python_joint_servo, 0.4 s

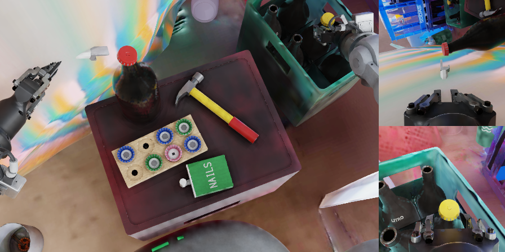R joints -39 24 -9 73 79 -26 10, 570 -572 251, 65 -12 -75, -18 -98 0, 50. L joints -66 -18 93 -126 11 1 16, 508 57 679, 65 -69 -33, 3 46 -89, 16. Camera 136 -25 1389, 25 -10 -96, -36 -93 0
right.servo_j([-0.685, 0.425, -0.155, 1.282, 1.387, -0.459, 0.174])
right.gripper.move(0.050)
left.servo_j([-1.146, -0.318, 1.626, -2.201, 0.188, 0.023, 0.275])
left.gripper.move(0.016)

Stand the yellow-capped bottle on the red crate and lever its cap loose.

right.servo_j([-0.690, 0.425, -0.154, 1.288, 1.392, -0.451, 0.189])
right.gripper.move(0.000)
left.gripper.move(0.000)
